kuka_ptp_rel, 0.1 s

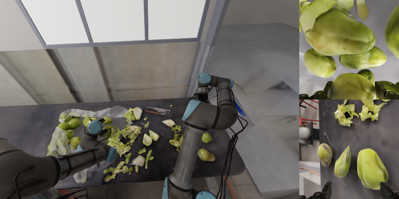R joints 64 -42 51 -58 -105 73, 573 -520 140, -69 4 -73, 72 -4 -69, 87. L joints 62 -81 135 -170 -55 -60, 558 334 121, 58 35 -74, -61 79 -10, 78. Camera -44 -50 974, 70 -5 -71, -8 -100 -1

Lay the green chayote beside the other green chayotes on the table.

R: PTP_REL {A1 0.01, A2 -0.05, A3 -0.37, A4 0.43, A5 0.01, A6 0.01}
R: GRIP(87.6)
L: PTP_REL {A1 -0.29, A2 -0.96, A3 0.12, A4 1.03, A5 0.12, A6 -0.33}
L: GRIP(38.0)
